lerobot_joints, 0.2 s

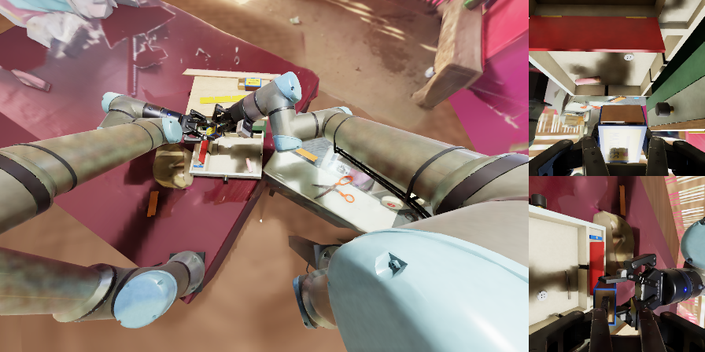R joints 102 -69 107 -150 -40 27, 529 159 198, 6 81 -59, 5 59 81, 30. L joints 90 -65 110 -124 -156 102, 532 188 156, -7 -91 -40, 100 -8 0, 49. Camera 180 -2 680, 30 -3 -95, -3 -100 2
{"right_j1.pos": 101.9, "right_j2.pos": -68.7, "right_j3.pos": 107.2, "right_j4.pos": -149.6, "right_j5.pos": -39.9, "right_j6.pos": 27.3, "right_grip.pos": 34, "left_j1.pos": 89.7, "left_j2.pos": -65.4, "left_j3.pos": 109.9, "left_j4.pos": -124.5, "left_j5.pos": -156.1, "left_j6.pos": 101.8, "left_grip.pos": 56}

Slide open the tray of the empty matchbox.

{"right_j1.pos": 103.1, "right_j2.pos": -66.9, "right_j3.pos": 106.5, "right_j4.pos": -152.1, "right_j5.pos": -40.4, "right_j6.pos": 29.0, "right_grip.pos": 34, "left_j1.pos": 89.7, "left_j2.pos": -65.4, "left_j3.pos": 109.9, "left_j4.pos": -124.5, "left_j5.pos": -156.1, "left_j6.pos": 101.8, "left_grip.pos": 56}
